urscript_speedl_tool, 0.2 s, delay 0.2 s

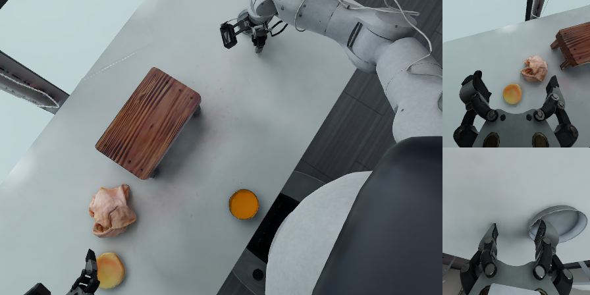R 117 906 515, 0 100 0, -23 0 97, 80. L -356 691 -178, -56 56 62, 75 1 67, 121. Camera 917, 0 99 15, 100 0 0

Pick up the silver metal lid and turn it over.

speedl(in_tool([0.001, 0.002, -0.005, -0.01, 0.01, 0.00]), a=5) # right
rq_move(2) # right
speedl(in_tool([0.000, 0.000, 0.000, 0.00, 0.00, 0.00]), a=5) # left
rq_move(0) # left
